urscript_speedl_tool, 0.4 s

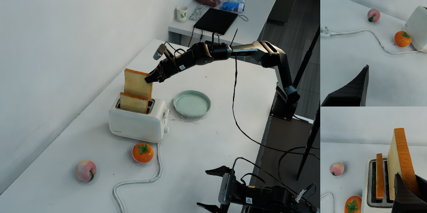R -38 658 841, -82 57 9, 22 17 96, 15. L 149 803 459, -82 41 41, 32 -27 91, 100. Camera 935, 0 69 72, 100 -1 0

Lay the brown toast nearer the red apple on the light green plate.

speedl(in_tool([0.001, 0.000, 0.000, 0.00, 0.00, 0.00]), a=5) # right
rq_move(222) # right
speedl(in_tool([0.000, 0.000, 0.000, 0.00, 0.00, 0.00]), a=5) # left
rq_move(0) # left
